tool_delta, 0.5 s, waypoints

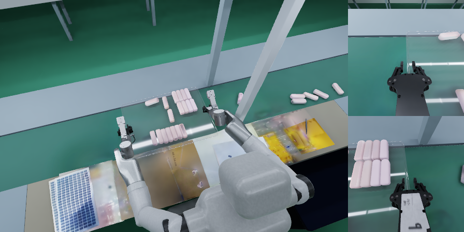R 222 1138 803, -12 64 76, 97 -7 21, 30. L -304 1134 645, -25 50 83, 96 0 29, 30. Camera 1168, 0 84 54, 100 0 0

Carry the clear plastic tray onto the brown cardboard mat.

R491499511501501500499 L485500508500500500499
